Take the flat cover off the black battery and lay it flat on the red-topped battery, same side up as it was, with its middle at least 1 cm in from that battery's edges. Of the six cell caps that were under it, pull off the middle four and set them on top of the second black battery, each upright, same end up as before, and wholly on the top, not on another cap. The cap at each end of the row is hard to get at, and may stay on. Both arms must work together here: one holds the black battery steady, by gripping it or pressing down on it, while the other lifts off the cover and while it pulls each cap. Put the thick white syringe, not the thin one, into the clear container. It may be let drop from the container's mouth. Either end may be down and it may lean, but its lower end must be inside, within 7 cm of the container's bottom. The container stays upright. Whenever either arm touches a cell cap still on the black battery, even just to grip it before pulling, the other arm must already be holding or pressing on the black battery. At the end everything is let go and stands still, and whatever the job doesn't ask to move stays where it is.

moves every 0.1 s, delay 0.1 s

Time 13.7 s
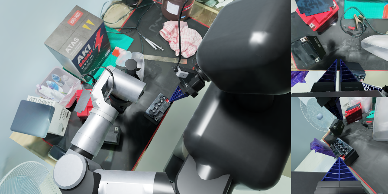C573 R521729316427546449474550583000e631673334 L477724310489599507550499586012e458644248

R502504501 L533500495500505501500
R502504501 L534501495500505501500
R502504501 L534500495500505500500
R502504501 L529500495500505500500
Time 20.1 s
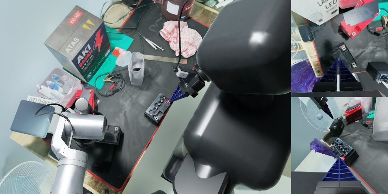C573 R521729316427546449474550583000e631673334 L447725282489599509562500579008e458632217

R502504501 L498507499
R502504501 L499506499
R502504501 L499505499
R502504501 L500505500
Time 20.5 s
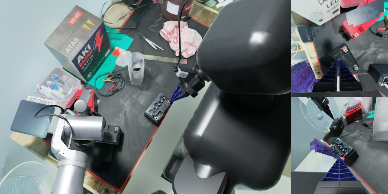C573 R521729316427546449474550583000e631673334 L446727282489599509562500579008e458633217

R502504501 L500505500
R502504501 L501505500
R502504501 L500504500
R502504501 L501502500
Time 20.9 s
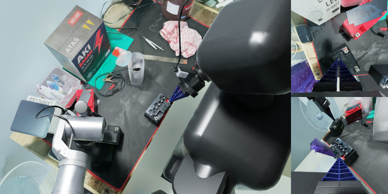C573 R521729316427546449474550583000e631673334 L446729282489599509562500579008e458634217

R502504501
R502504501
R502504501
R502504501
R502504501
R502504501
R502504501
R502504501 L500500500500500500510
R502504501 L500500500500500500510
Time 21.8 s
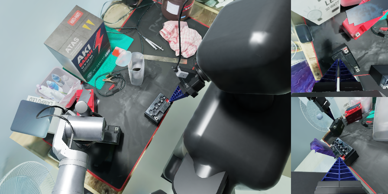C573 R521729316427546449474550583000e631673334 L446729282489599509562500579010e458634217

R502504501 L500500500500500500507
R502504501
R502504501
R502504501
R502504501 L500490500
R502504501 L501481501
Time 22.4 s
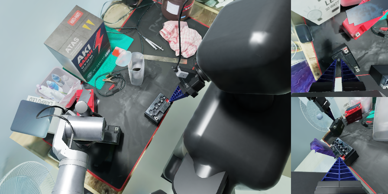C573 R521729316427546449474550583000e631673334 L447729281490599508562500579017e458634217

R502504501 L508480507
R502504501 L517484510
R502504501 L525492513500501500494
R502504501 L528497515500501500494
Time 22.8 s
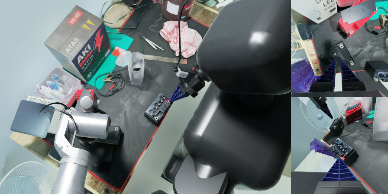C573 R521729316427546449474550583000e631673334 L453723284489599508561500579015e457633219

R502504501 L531500515
R502504501 L530500515
R502504501 L530500515e499515516
R502504501 L529499514e500516517
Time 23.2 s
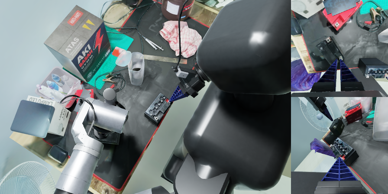C573 R521729316427546449474550583000e631673334 L466723290489599508561500579012e456636226

R502504501 L531500514
R502504501 L530500514
R502504501 L529500514
R502504501 L529500514
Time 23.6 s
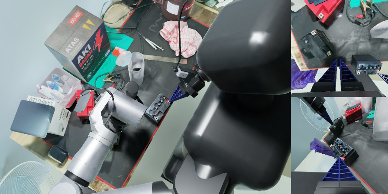C573 R521729316427546449474550583000e631673334 L479723296490599508561500579012e457642235

R502504501 L529500514
R502504501 L529500514
R502504501 L529500514
R502504501 L529500514
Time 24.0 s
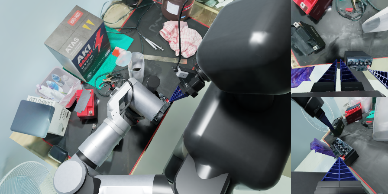C573 R521729316427546449474550583000e631673334 L491724302490599508561500579012e458647246

R502504501 L528501513
R502504501 L525501512
R502504501 L515500508
R502504501 L511500507
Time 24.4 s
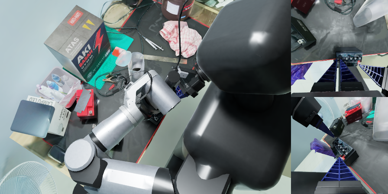C573 R521729316427546449474550583000e631673334 L501724306490599508562499579012e461650256

R502504501 L511501507e503492518
R502504501 L512502507e503489518
R502504501 L508501505
R502504501 L507501504
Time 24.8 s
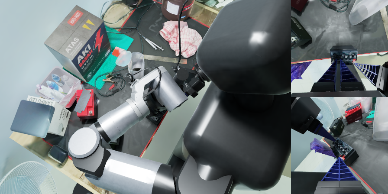C573 R521729316427546449474550583000e631673334 L507725309490599509562500579012e463649262

R502504501 L503500502
R502504501 L500502501
R502504501 L500504501e500492505
R502504501 L501505501e500491506
